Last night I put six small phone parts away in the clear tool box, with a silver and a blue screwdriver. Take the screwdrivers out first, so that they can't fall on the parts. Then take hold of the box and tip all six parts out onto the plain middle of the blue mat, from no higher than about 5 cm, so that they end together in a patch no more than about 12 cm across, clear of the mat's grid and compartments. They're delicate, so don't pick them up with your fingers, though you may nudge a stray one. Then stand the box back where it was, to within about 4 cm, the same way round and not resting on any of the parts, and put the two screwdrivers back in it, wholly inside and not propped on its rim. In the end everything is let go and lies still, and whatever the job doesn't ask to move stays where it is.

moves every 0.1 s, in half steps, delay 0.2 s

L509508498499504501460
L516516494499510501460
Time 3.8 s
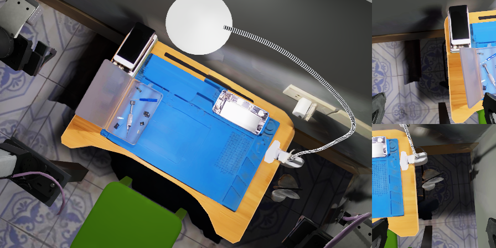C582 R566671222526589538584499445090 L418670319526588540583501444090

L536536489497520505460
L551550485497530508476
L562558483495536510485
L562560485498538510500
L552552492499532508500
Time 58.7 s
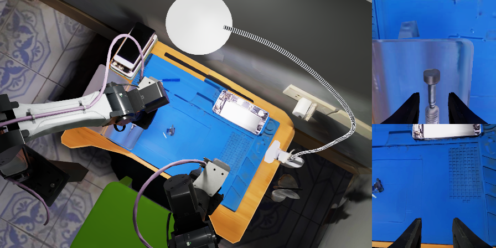C582 R511714251522579557588510453027 L468735296508598518588501453026

L506418522499532499500
L507450532497544500500
L513466536497552500500
L522478540497558500500
L529490539496560498500
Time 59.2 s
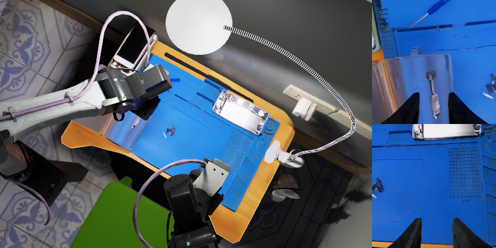C582 R511714251522579557588510453027 L471722302512598517577502437026

L530492540496562498500
L531490542497564497500
L534486542496564496500
L534486539496564496500
L532488539496564496500
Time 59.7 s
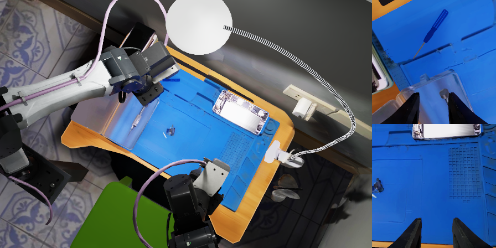C582 R511714251522579557588510453027 L475723310514598512555502417026

L530488537496564496500
L529490536496564496500
L529490536496562496500
L528500523496554496500
L526510512495548494500
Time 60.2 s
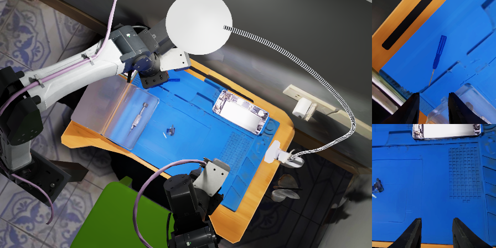C582 R511714251522579557588510453027 L481723319517598506523502403026

L518508500493534495500
L516508494495524494500
L516506494496514493500
L517506493498510491500
L516510491496508493500
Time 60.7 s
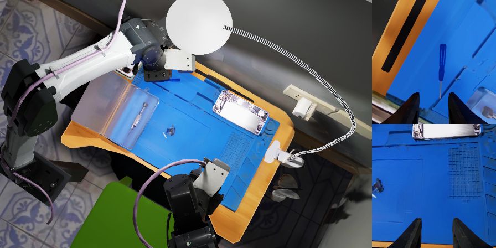C582 R511714251522579557588510453027 L483727321516599502505501400026

L516512491496506493500
L516512491495506491500
L516514488495506491500
L518514487495506494500
L519508488495506494500
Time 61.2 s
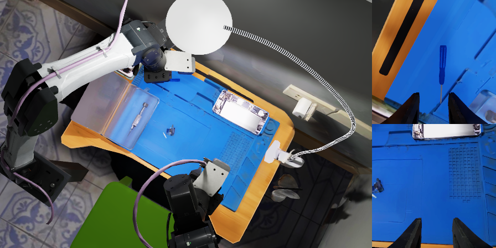C582 R511714251522579557588510453027 L483730321516599502504501400026

L518502490496504493500
L515498492496504493500
L513494494496504493500
L513492494496504493500
L512492492496504493500
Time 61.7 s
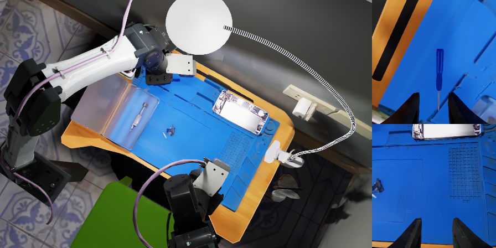C582 R511714251522579557588510453027 L484732320516599502503501400026

L512492492496504493500
L512494492496504493500
L512492492495504494500
L512492492495504494500
L512492492496504493500
L513492494496504493500
L513492494496504493500
L512492492496504493500
L513498491496504493500
L516506488495504494500
L519518486495504494500
L521532484495504494500
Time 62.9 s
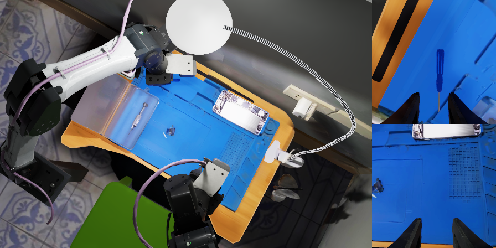C582 R511714251522579557588510453027 L484733320517599502503501400026

L518542484495502494500
L516546488495502494500
L517536493496500493500
L519526497498502491500
L519514497498502491500
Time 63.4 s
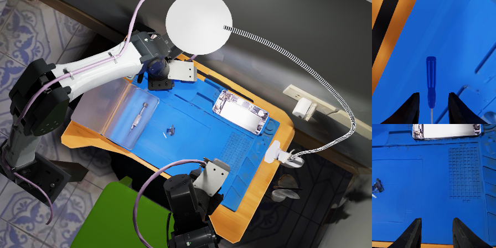C582 R511714251522579557588510453027 L484741318515599501502500400026

L519514497498502491500
L519514497498502491500
L519514497498502491500
L519514497498502491474
L519514497498502491474
L516514497498502491489
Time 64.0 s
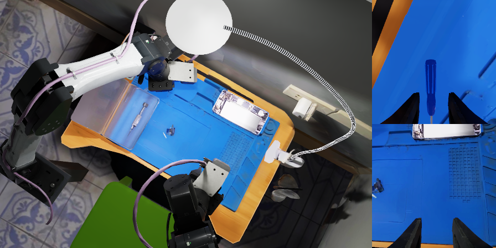C582 R511714251522579557588510453027 L485741318516599501502500400011

L514512498498502491492
L514514498498502491492
L514514498496502493492
L517500498496502493492
L520488501496502493492
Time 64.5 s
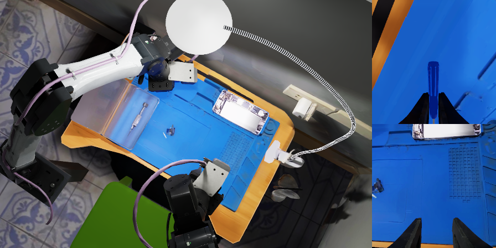C582 R511714251522579557588510453027 L485741318516599501502501400008

L521454503496500493492
L525420504496500493492
L517394498496494493492
L502386487496490496492
L478410472493478498492
L467416463496468498492
L461422462500456494492
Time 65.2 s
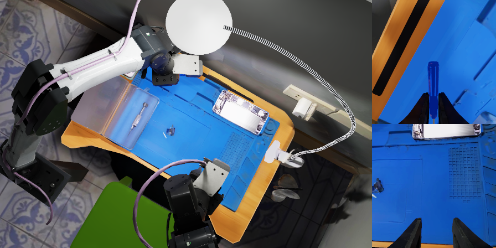C582 R511714251522579557588510453027 L487733319517599501507500400008

L458436465502450493492
L459448469503446492492
L465454475506444492492
L469454480508442491492
L470454478508442491492
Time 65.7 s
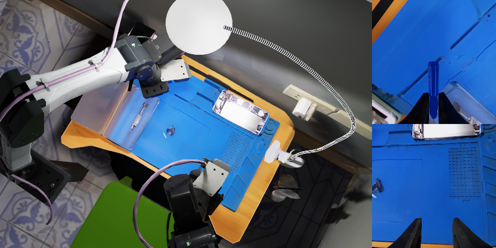C582 R511714251522579557588510453027 L477728310514599503534498406008

L469454480508442491492
L466454479508442491492
L466456479508442491492
L465458478508440491492
L463462479509442492492
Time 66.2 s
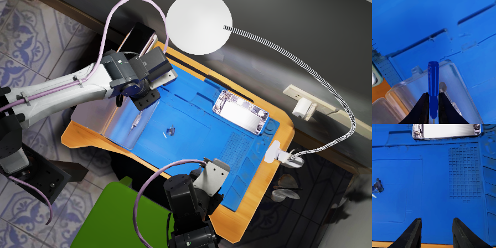C582 R511714251522579557588510453027 L470727303511599509562500422008

L460466476507442493492
L458484476507450493492
L456500475507456493492
L460524479507468493492
L472540487508478491492
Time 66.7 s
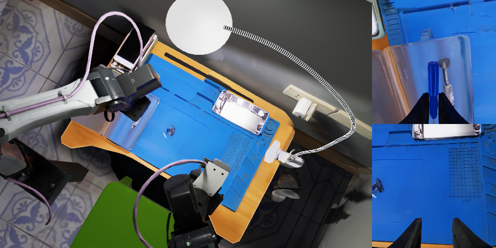C582 R511714251522579557588510453027 L460729296506599513584502446008

L490526498509486489492
L507522507509492486492
L518520514511496485492
L516520515509498489492
L511518512507498493492
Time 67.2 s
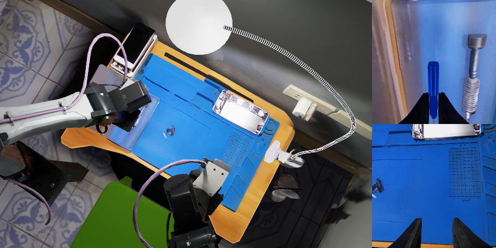C582 R511714251522579557588510453027 L456740293507599515588501452008

L511510512506498495492
L508506509504498496492
L504506507
L501506504
L500506503501500501514
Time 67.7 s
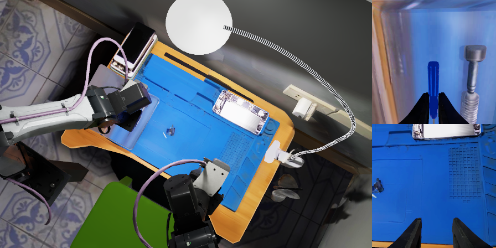C582 R511714251522579557588510453027 L457741294509598516588500453008

L497506503501500501509
L496506501501500501507
L491506502
L490508501
L490508501
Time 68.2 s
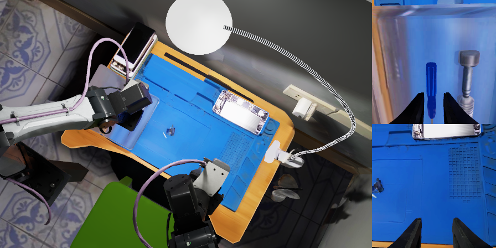C582 R511714251522579557588510453027 L458741294511598517588499452018

L493494501
L494482502
L498448504
L504416507
L506376500
L501350492
L489350475
L480362465
L471398464498498507500
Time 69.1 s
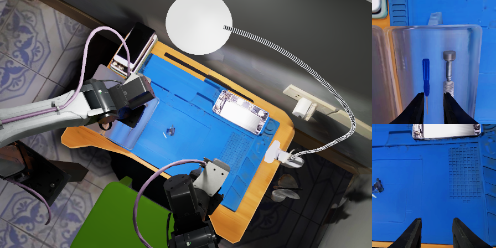C582 R511714251522579557588510453027 L461724294512598518588498452018

L469422468499496508500
L471446483501496507500
L476458491
L484462500
L490462504504498496500
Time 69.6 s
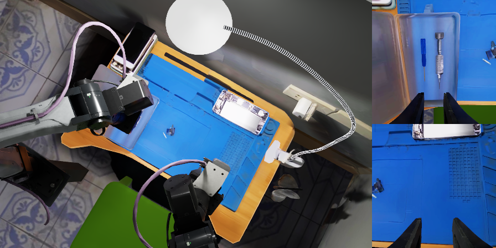C582 R511714251522579557588510453027 L459714288507599515588501452018

L493462504506498495500
L496462504506498495500
L494462505505498493500
L496462504505500493500
L496462504505500493500
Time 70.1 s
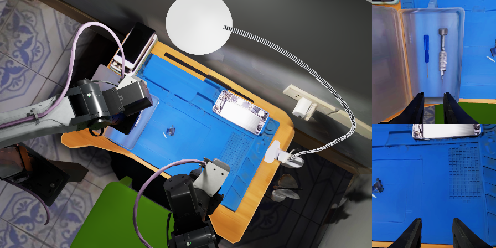C582 R511714251522579557588510453027 L458714288506599515588502453017

L496462504506500495500
L496462504506500495500
L496462504506500495500
L497462505505500493500
L497462505505500493500
L497466505506500495500
L496474504
L496478504
L496478504
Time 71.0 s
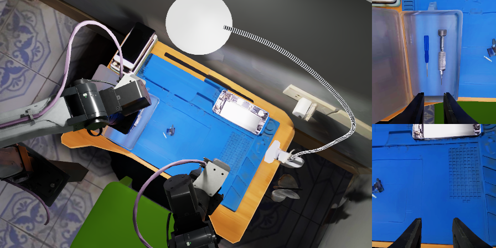C582 R511714251522579557588510453027 L458712288508598516588501453017

L497478503
L497478503
L497478503
L497478503
L497478503
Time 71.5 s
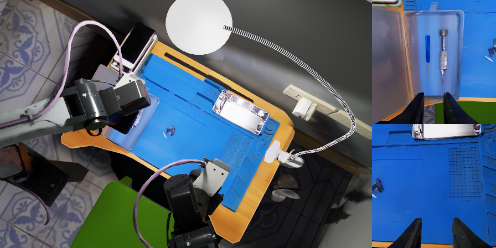C582 R511714251522579557588510453027 L458712288507598516588501453017

done
